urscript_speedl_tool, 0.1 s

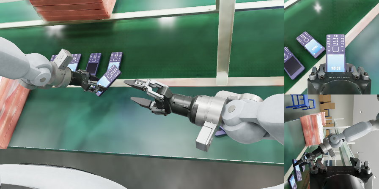R -160 561 388, -91 -1 41, 3 -100 4, 74. L -341 798 601, 40 85 34, 58 6 -81, 54. Camera 863, -18 82 54, 98 22 0

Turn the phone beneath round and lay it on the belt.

speedl(in_tool([0.000, 0.000, 0.000, 0.00, 0.00, 0.00]), a=5) # right
rq_move(68) # right
speedl(in_tool([0.256, -0.159, 0.199, 0.76, -0.08, -0.78]), a=5) # left
rq_move(149) # left
